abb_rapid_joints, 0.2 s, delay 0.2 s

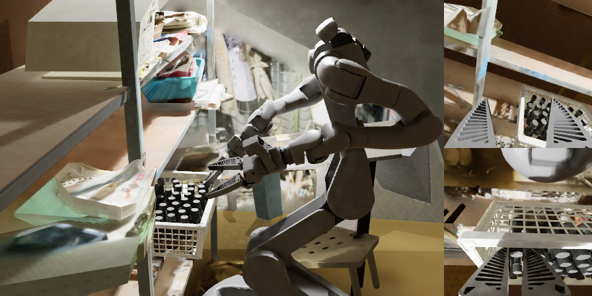R joints -77 -61 -33 -136 -97 28 60, 436 -181 -199, 64 5 -77, -7 100 0, 26. L joints 142 -17 -10 -167 -17 32 -11, 349 252 2, 92 -2 -39, 11 -94 31, 119. Camera 113 1715 652, 13 -93 -34, -99 -14 0
T_ROB_R: MoveAbsJ [-76.8,-60.5,-32.7,-135.8,-96.7,27.7,59.7], vmax, fine, tool0;
T_ROB_R: g_MoveTo 25.5;
T_ROB_L: MoveAbsJ [141.7,-16.6,-9.6,-167.1,-17.5,32.0,-10.8], vmax, fine, tool0;
T_ROB_L: g_MoveTo 119.3;

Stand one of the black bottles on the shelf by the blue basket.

T_ROB_R: MoveAbsJ [-76.6,-61.1,-31.8,-136.6,-95.2,28.1,60.3], vmax, fine, tool0;
T_ROB_R: g_MoveTo 14.3;
T_ROB_L: g_MoveTo 119.1;
